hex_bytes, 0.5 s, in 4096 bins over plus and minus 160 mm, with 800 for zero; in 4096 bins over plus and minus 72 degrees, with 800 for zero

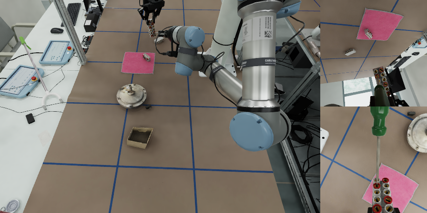R -59 619 1046, -2 100 9, -90 2 -43, 36. L 22 594 894, -37 48 80, -93 -24 -28, 23. Camera 1002, 0 81 58, 100 0 0

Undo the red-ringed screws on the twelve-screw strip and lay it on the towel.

7DF7C37DE7FC80E7FFFFF7FF7FF8008017FEDA4FFF
